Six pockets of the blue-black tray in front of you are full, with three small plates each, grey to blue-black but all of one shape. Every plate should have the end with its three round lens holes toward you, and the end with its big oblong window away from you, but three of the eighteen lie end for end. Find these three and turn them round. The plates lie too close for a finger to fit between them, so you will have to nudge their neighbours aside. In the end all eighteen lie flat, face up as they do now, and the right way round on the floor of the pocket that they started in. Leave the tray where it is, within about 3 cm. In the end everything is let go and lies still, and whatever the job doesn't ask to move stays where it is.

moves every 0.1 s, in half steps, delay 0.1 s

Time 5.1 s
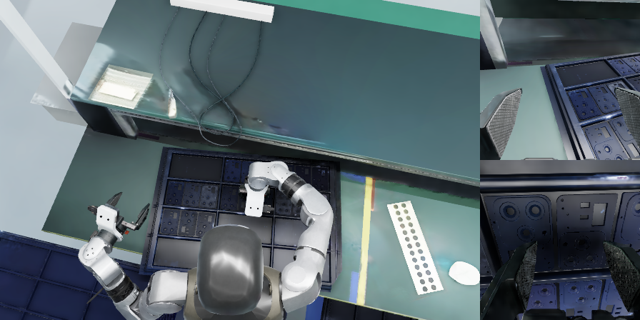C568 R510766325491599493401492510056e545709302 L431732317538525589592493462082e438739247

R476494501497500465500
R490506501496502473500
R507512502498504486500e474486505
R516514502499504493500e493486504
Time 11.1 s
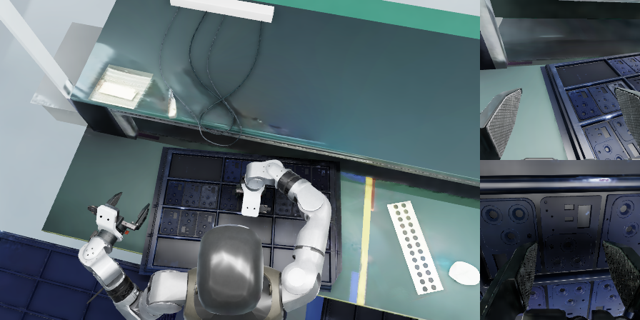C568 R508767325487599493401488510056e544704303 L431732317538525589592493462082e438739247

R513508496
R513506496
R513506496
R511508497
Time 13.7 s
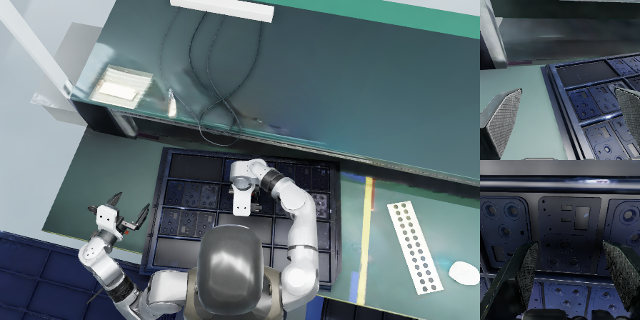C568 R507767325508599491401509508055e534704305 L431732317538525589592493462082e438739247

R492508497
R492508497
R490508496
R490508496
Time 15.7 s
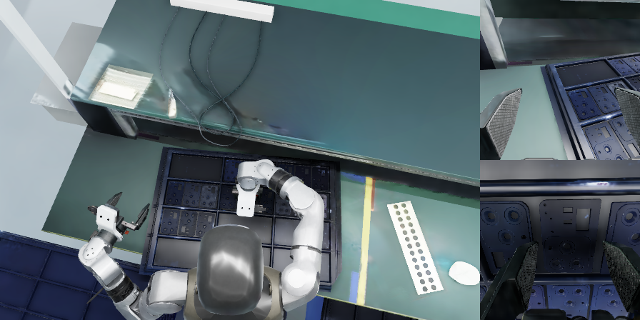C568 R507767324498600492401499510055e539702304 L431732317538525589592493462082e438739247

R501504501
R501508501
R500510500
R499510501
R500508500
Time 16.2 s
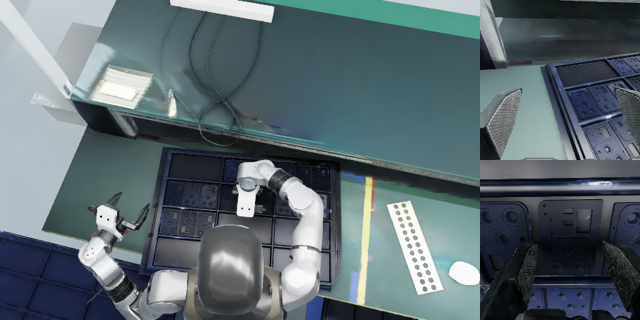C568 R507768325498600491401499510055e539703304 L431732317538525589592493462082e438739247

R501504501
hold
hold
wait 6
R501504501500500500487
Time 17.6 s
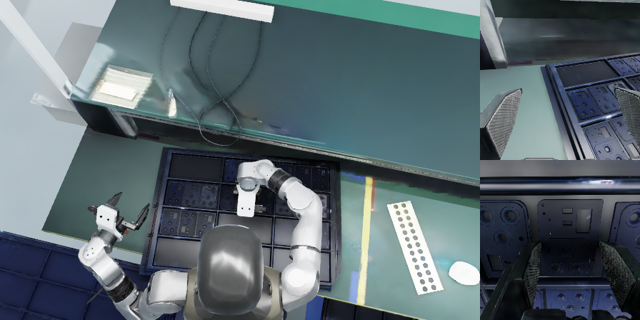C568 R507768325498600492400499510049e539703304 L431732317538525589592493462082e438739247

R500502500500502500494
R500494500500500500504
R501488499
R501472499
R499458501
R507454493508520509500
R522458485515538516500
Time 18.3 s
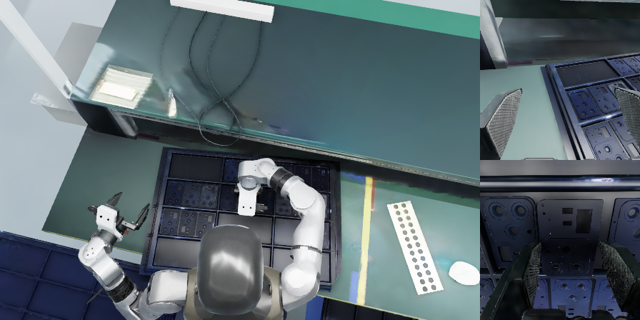C568 R509764325499600493401500511049e542701303 L431732317538525589592493462082e438739247

R542466471523568527500
R542476460527586537500
R546484462526598542500
R533486468524600546500e587518412
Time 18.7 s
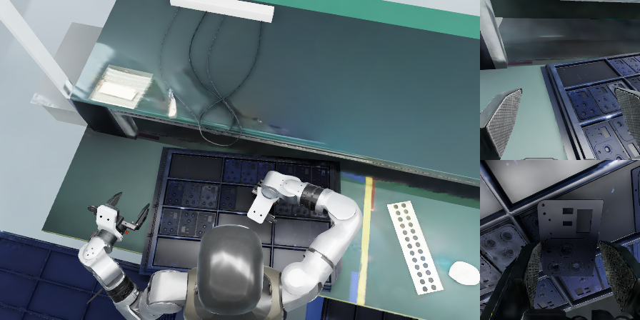C568 R519760321485598510417482552049e562696294 L431732317538525589592493462082e438739247

R527484477519602549500e563524418
R524474488517604550500
R517466500514602550500
R514470498509602550500
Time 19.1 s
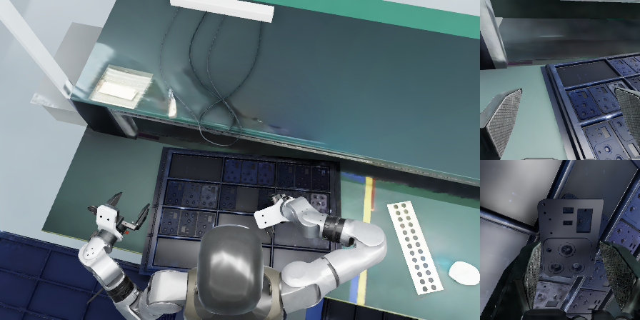C568 R526759317472590534473459587049e574700280 L431732317538525589592493462082e438739247

R506474500504602551500
R500474503503604552500
R486478508503602555500e481602483
R478480512503602555500e464616485
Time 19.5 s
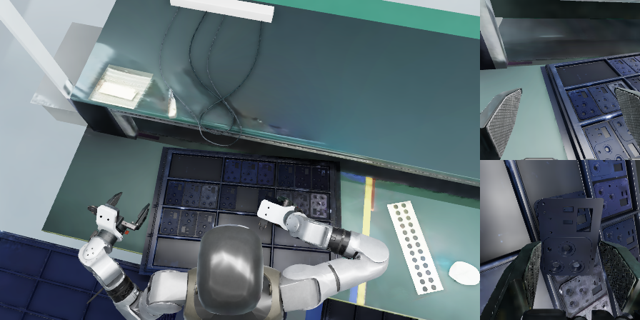C568 R526756317473580554543460581049e575709274 L431732317538525589592493462082e438739247

R471486522506602552500
R468496525509602550500
R447512526513600548500
R437520530517596544500
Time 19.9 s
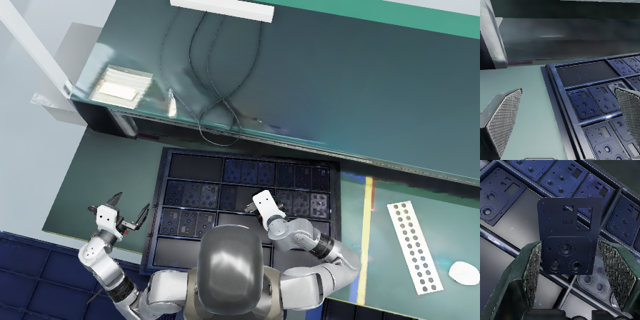C568 R518754321486569571592482536049e563730272 L431732317538525589592493462082e438739247

R448512530521576527500
R467506523520554512500e399540469
R483502511514526503500e444520476
R493500501507510499500
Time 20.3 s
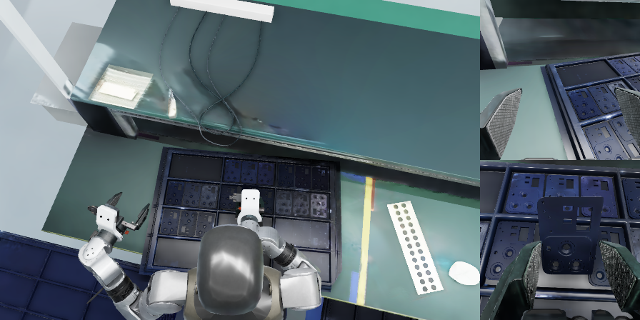C568 R508757326507561579600498493049e544742268 L431732317538525589592493462082e438739247

hold
R494498494
R492496494
R492496494
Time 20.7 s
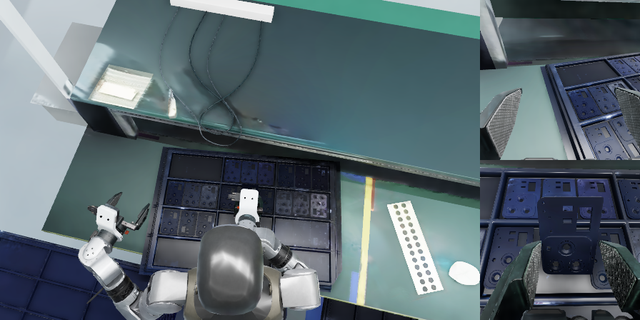C568 R509757327511560580599497489049e541743267 L431732317538525589592493462082e438739247

R493496496
R496496496
R497498497
hold
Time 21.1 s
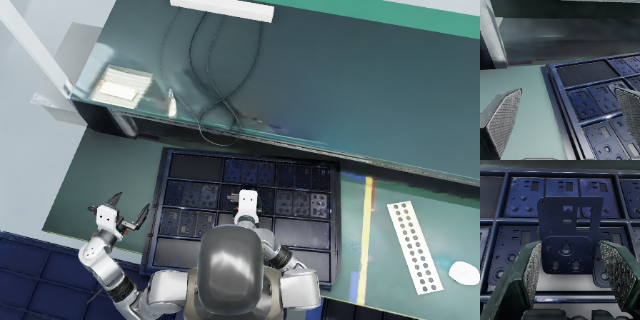C568 R508757326509559580599497490049e541743266 L431732317538525589592493462082e438739247

hold
hold
R497508500
R496518498
R497522500500500500509
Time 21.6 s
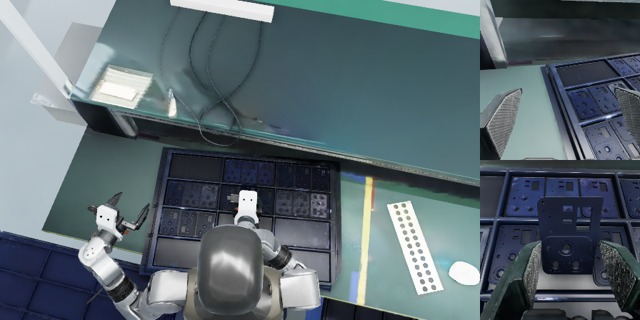C568 R508757326509559580599497490049e540744266 L431732317538525589592493462082e438739247

R500520500e491506479
R501522501e489506474
R506524503
R506524506
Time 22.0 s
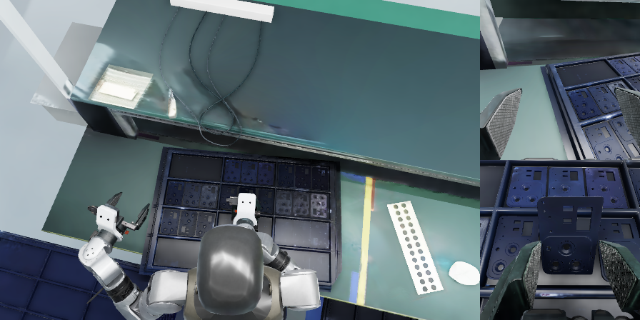C568 R507761325508559580600498491050e539744263 L431732317538525589592493462082e438739247

R504528502
R504530499
R504530496
R504526493
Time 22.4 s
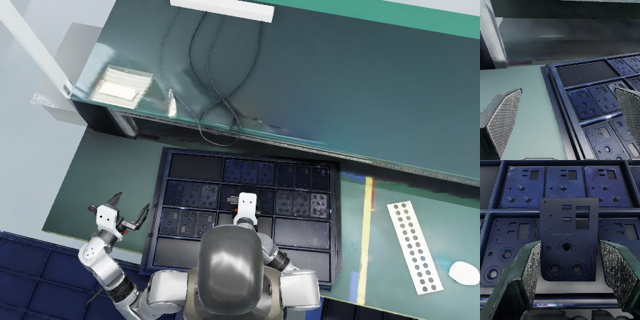C568 R507763326509558581599499489050e539744262 L431732317538525589592493462082e438739247

R503522494
R504518496
R504514496
R504512496496500498514e496502490
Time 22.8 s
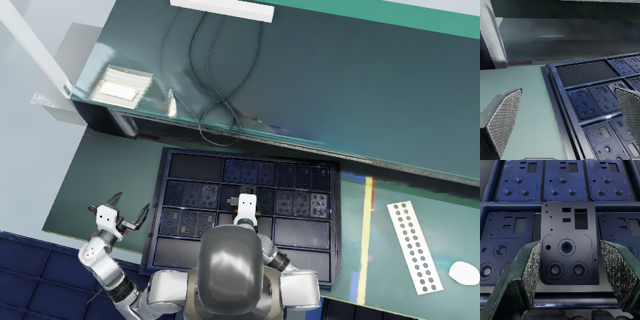C568 R508766326509558581599499489050e540744261 L431732317538525589592493462082e438739247

R504510496497500497505e496502490
R503506500
hold
hold
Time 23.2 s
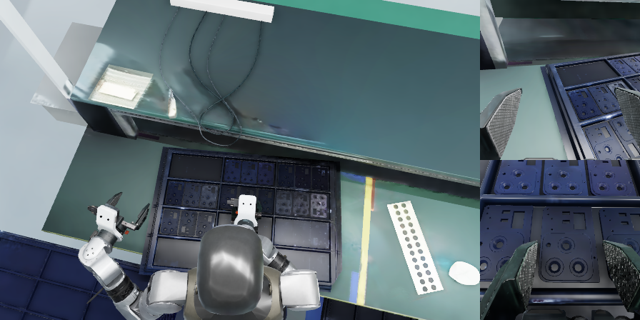C568 R508767326509559580599498490056e539745260 L431732317538525589592493462082e438739247

hold
hold
R500490500
R500478500
R499458499507500502500
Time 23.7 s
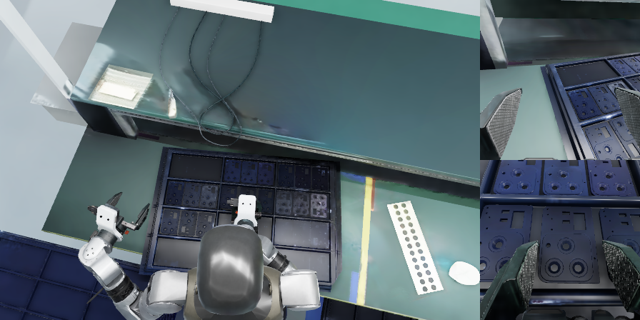C568 R508767326510559580599496490055e539745260 L431732317538525589592493462082e438739247

R496442498515500505500
R497456500514500503500
R496478498507498502500
R499492501
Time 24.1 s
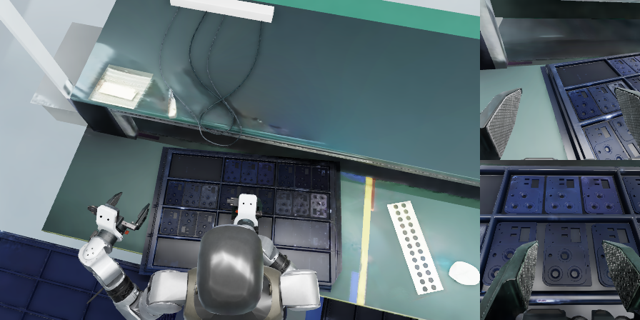C568 R508760326510555583599498490055e539745260 L431732317538525589592493462082e438739247

R499494501
R500494500
R499494501
R499496501
hold
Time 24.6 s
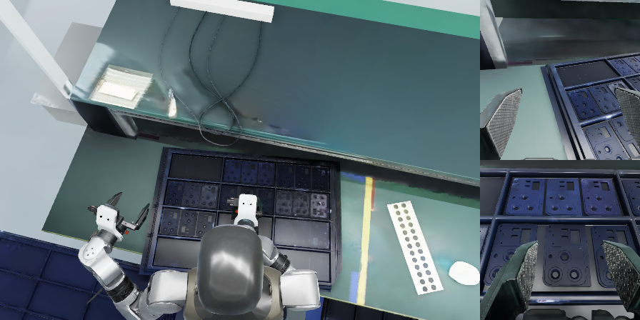C568 R508759326510554584599498490055e539744261 L431732317538525589592493462082e438739247

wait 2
R512498510495488483500
R523496522491476467500
R551498534482454440500
R574502537474440423500
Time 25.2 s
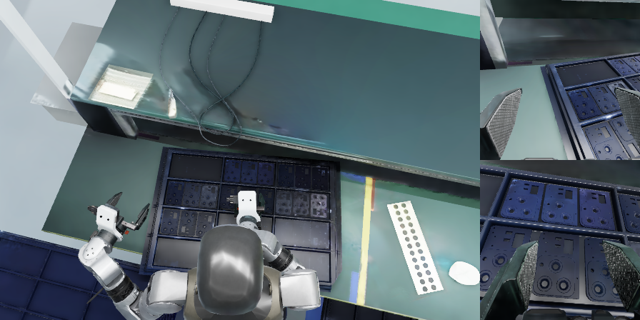C568 R510758329509554584599484500055e543742266 L431732317538525589592493462082e438739247

R594504532467430413500e583436584
R601508522463428414500e600402576
R610510511460426417500
R613512503457426420500
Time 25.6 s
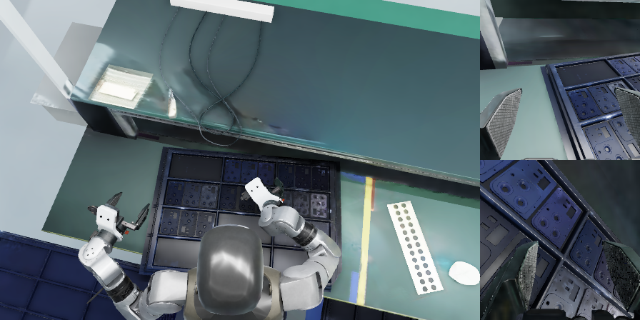C568 R527756336505564577568441545055e558728280 L431732317538525589592493462082e438739247

R606514493457422425500
R601518490456418431500
R595524481454412434500
R594524477452410432500
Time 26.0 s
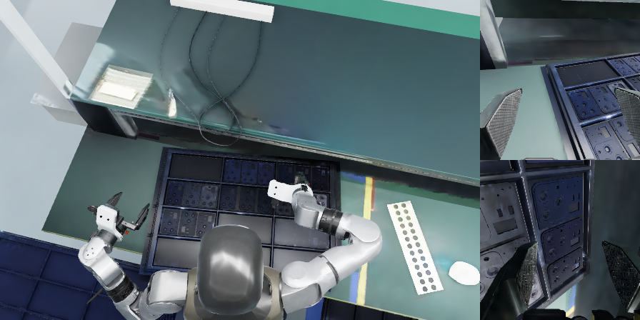C568 R545756336503579561508439578055e572699283 L431732317538525589592493462082e438739247

R590520473452406435500
R584514472451404439500
R571508471450402448500
R562504469449402455500
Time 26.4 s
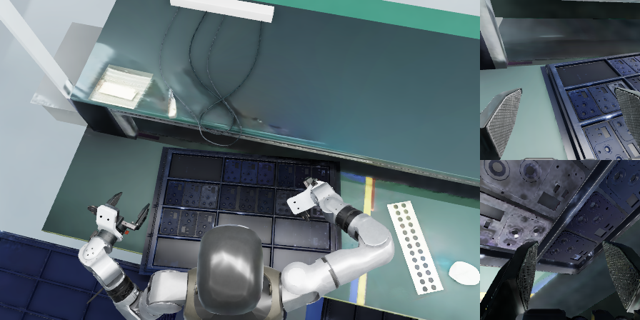C568 R559761329505594534435477573055e573690281 L431732317538525589592493462082e438739247

R542502463447402462500
R525502460444404467500
R512498466454422478500e473514542
R505496476464442485500e477516533
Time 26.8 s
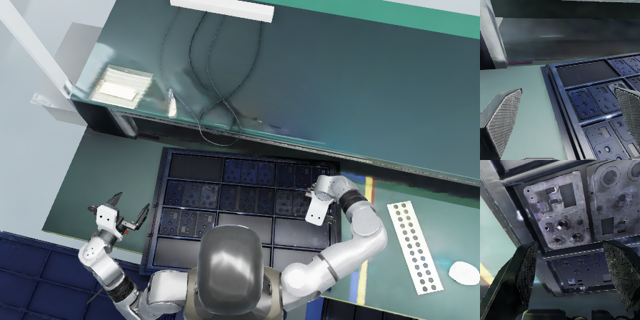C568 R562763322510599508405507530055e570690286 L431732317538525589592493462082e438739247

R502496496483470494500
R501500510497490497500
R505500514506504500500
R502496517507506502500
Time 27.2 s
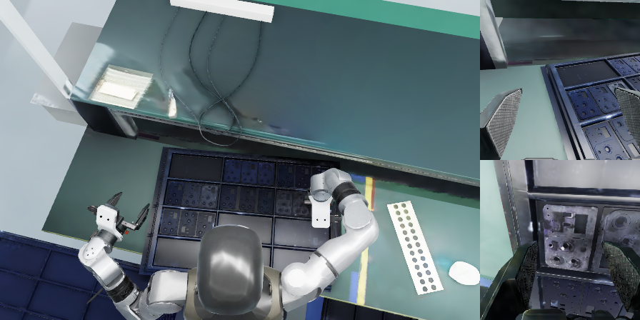C568 R562764317515599496401515507055e567692290 L431732317538525589592493462082e438739247

R501490518508506503500
R501490518507506502500
R501490518507506502500
R500490517506506503500
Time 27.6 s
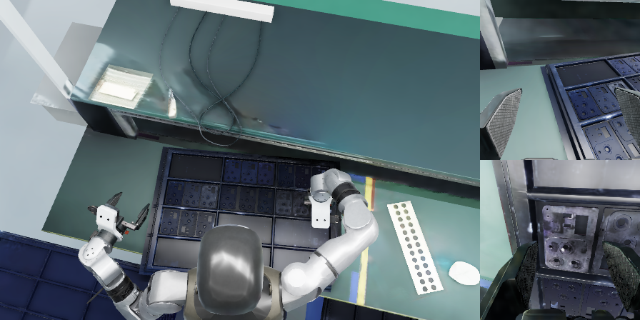C568 R563765318515599497401515507055e567693290 L431732317538525589592493462082e438739247

R500492514506504503500
R500494508
R500496506
hold
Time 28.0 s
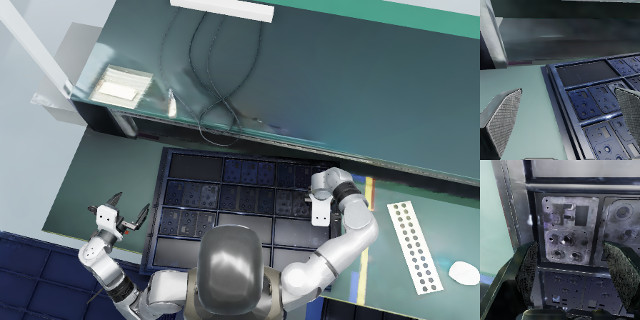C568 R563764319514599499401514509055e567693290 L431732317538525589592493462082e438739247

hold
hold
hold
R501508499
R501518499
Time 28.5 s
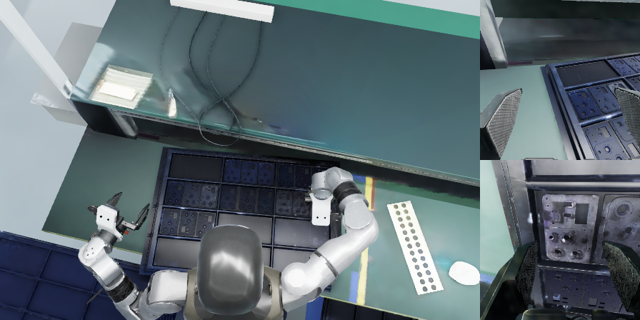C568 R562764320513599499401513510055e567693290 L431732317538525589592493462082e438739247

R503520500
R503516500
R500514497
R499516493
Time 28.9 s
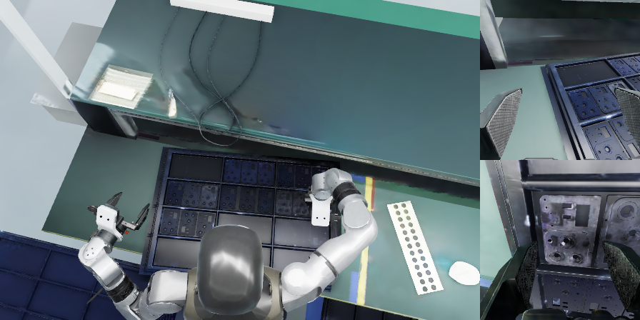C568 R563766320513599499401513510055e567694290 L431732317538525589592493462082e438739247

R496514493
R492508494
R492506494
R490506496
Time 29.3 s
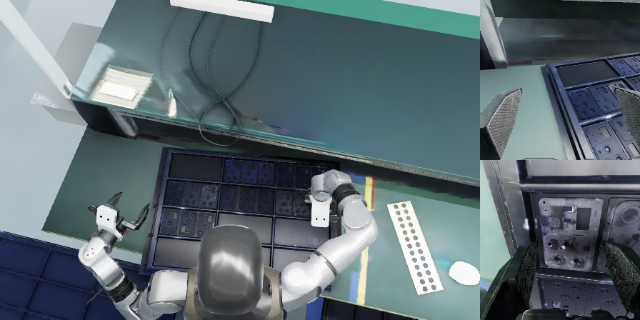C568 R563767320514599500402514510055e567694290 L431732317538525589592493462082e438739247

R490506496
R487506495
R485506495
R485506495
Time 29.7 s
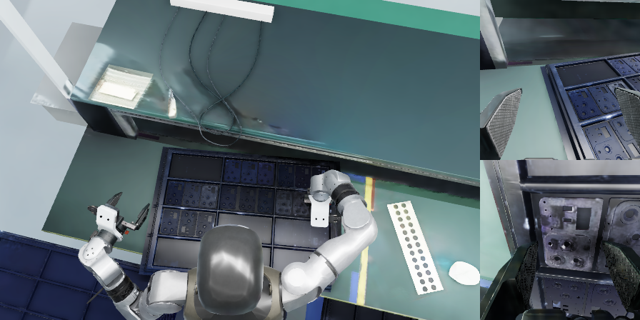C568 R563767320515599500402515510055e567694290 L431732317538525589592493462082e438739247

R482506495
R482506495
R480506494
R482506495
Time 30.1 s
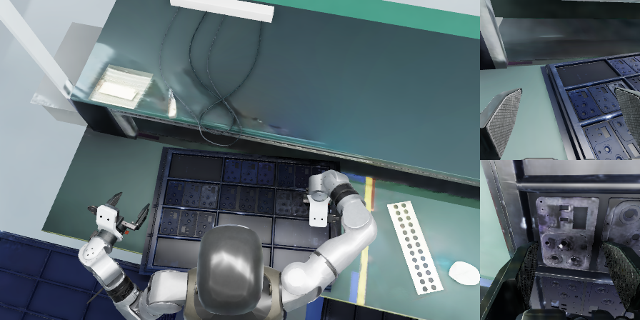C568 R562767320516599500402516511055e567694290 L431732317538525589592493462082e438739247

R480506494
R480506494
R479508495
R479508495497498506500
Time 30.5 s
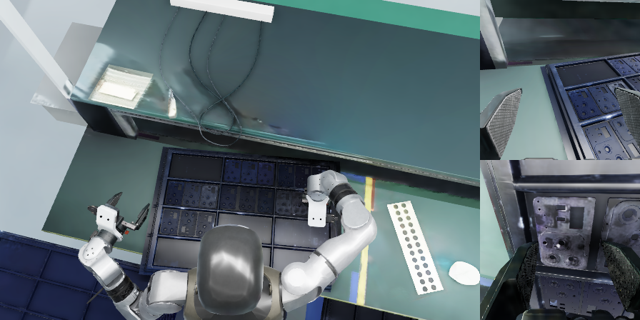C568 R562767320517599500402517511055e567694290 L431732317538525589592493462082e438739247

R486498497497498517500
R496488498499498528500
R513490499501496527500
R533494499502498517500
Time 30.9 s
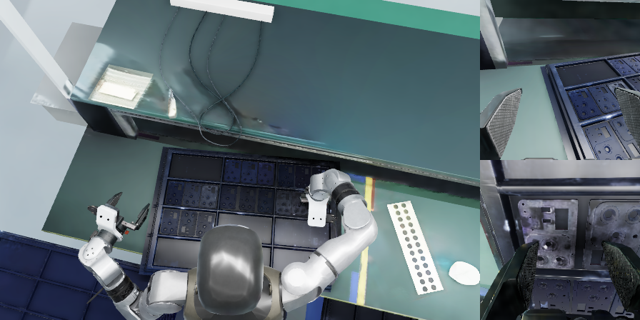C568 R559766320505600500401505510054e567694290 L431732317538525589592493462082e438739247

R520506498498498510500
R513514496
R504512496
R502508496
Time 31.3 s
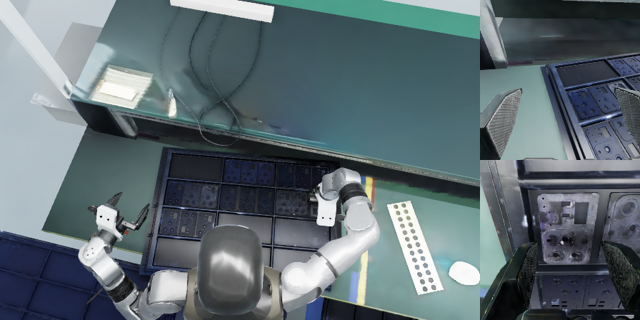C568 R563766320499600501400499510054e568694289 L431732317538525589592493462082e438739247

R502506496
R502506496
R502506496
R502504496
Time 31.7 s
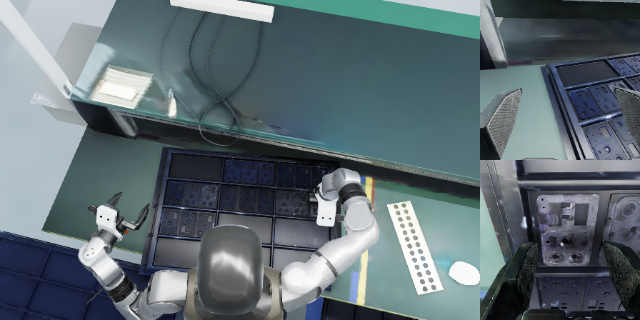C568 R563766320499600501400499510054e568694289 L431732317538525589592493462082e438739247

R500504497
hold
hold
hold
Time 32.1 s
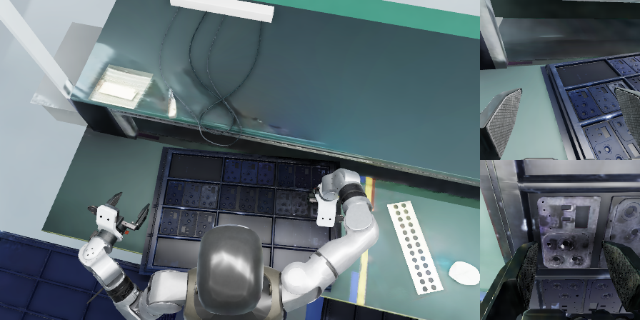C568 R563767320499600500400499510054e568695289 L431732317538525589592493462082e438739247

hold
R501504499
R501508499
R501512499
R503512500
R503508500
R501504501
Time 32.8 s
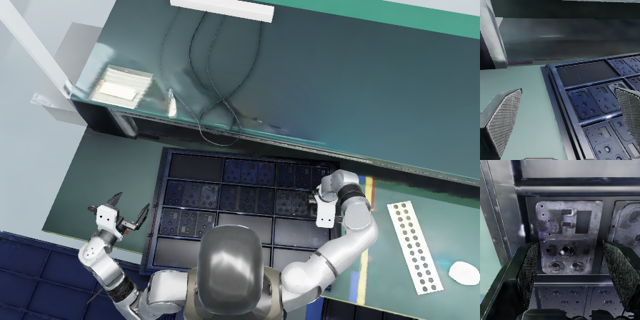C568 R563769320499600500400499509054e568695289 L431732317538525589592493462082e438739247

hold
hold
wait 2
R503502500501500499488
R503502500501500499488
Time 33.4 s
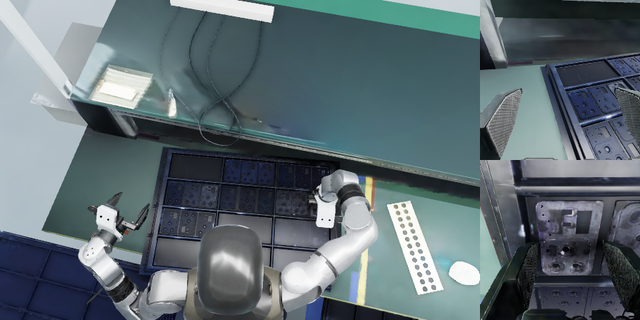C568 R563769320499600500400499509052e568695289 L431732317538525589592493462082e438739247

R501502499500500500493
R501502499500500500494
R501502499500500500494
R501502499500500500494
R501494499500500500504
R501486499
R500470497
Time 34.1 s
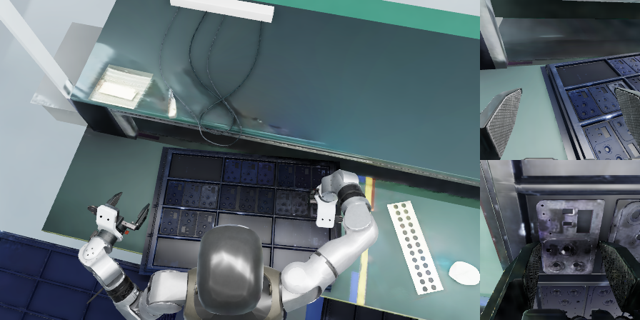C568 R563768320499600501400499509049e568695289 L431732317538525589592493463082e438739247

R500458500
R486456505504520499500
R479458509510540493500
R463468516517576492500
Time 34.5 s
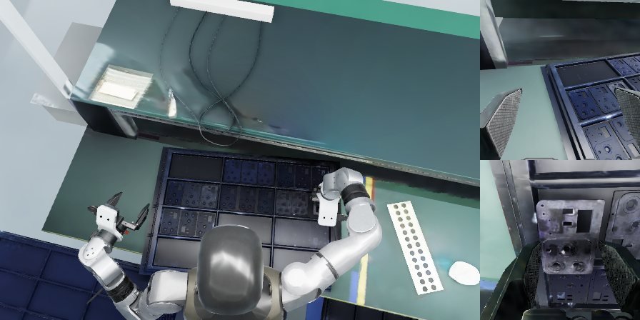C568 R564762320503600502401503515049e569692287 L431732317538525589592493463082e438739247

R456480520524602491500
R456488520524618499500
R463492516524622505500
R473490515525622518500e504524496
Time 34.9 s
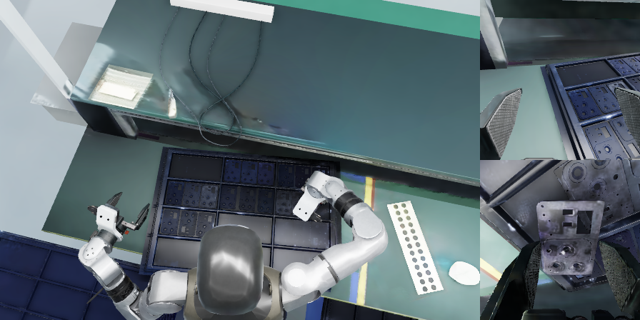C568 R558760324513598512426502567049e571691284 L431732317538525589592493463082e438739247

R478492512526620525500e506528494
R484484515529616536500
R485476519531614542500
R493478507530610552500
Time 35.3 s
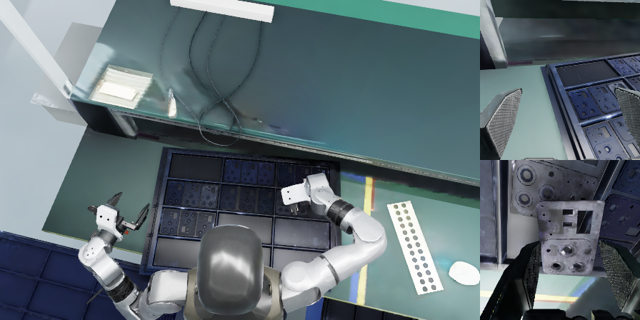C568 R555760326509598517490484598049e572695282 L431732317538525589592493463082e438739247

R500478503531606556500
R504470502535602560500
R498462504539598562500
R500464506545598562500e522488419
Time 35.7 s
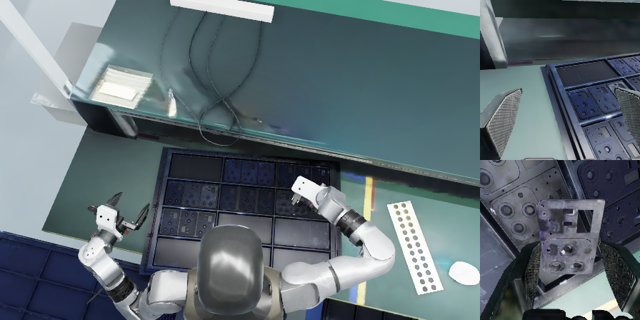C568 R558760323496595532559476577049e576697273 L431732317538525589592493463082e438739247

R497470508549598561500e513480424
R504468516555598552500
R509464524555598544500
R508470523544576532500
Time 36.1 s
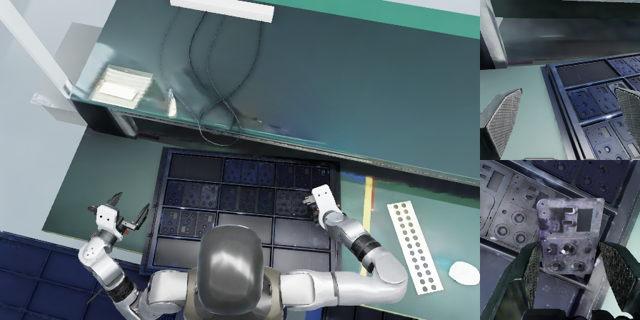C568 R562761319497583555597488523049e579694261 L431732317538525589592493463082e438739247

R508476517532556522500
R503482511518528510500
R498488504508512506500
R496492504
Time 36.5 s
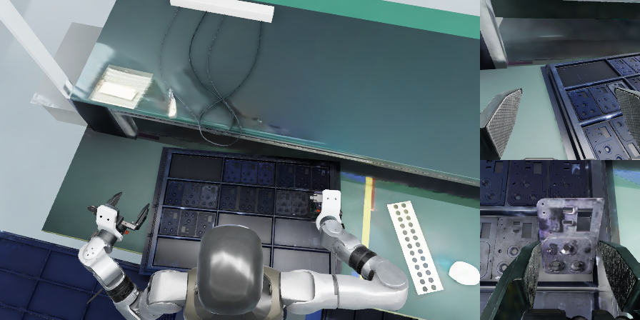C568 R563758321508573568600498491049e580695257 L431732317538525589592493463082e438739247

R496494501
R497494503
R496494501
R496496501
